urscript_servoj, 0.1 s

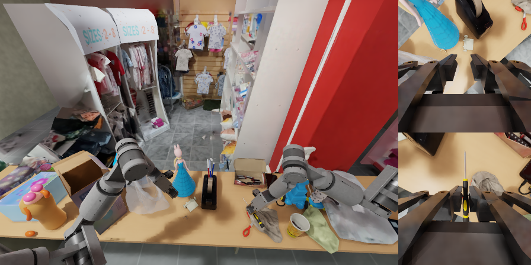R joints 142 -61 -132 -108 53 105 47, 483 -241 115, 23 9 -97, 41 -91 1, 12. L joints 48 107 -63 -102 -11 119 -14, 522 116 196, 25 -23 -94, -71 -71 -1, 26. Torso joints 59. Base. Camera 101 1 814, 81 0 -58, 0 -100 0
servoj([2.4775, -1.0649, -2.2976, -1.8876, 0.9173, 1.8401, 0.8206]) # right
rq_move(215) # right
servoj([0.8332, 1.8596, -1.0937, -1.7747, -0.1882, 2.0788, -0.2434]) # left
rq_move(166) # left
set_torso([0.059])
set_base([0.000, 0.000, 0.0000])

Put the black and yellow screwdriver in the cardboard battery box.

servoj([2.4762, -1.0676, -2.2830, -1.8498, 0.9014, 1.8183, 0.7214]) # right
rq_move(255) # right
rq_move(158) # left
set_base([0.000, 0.000, -0.0004])
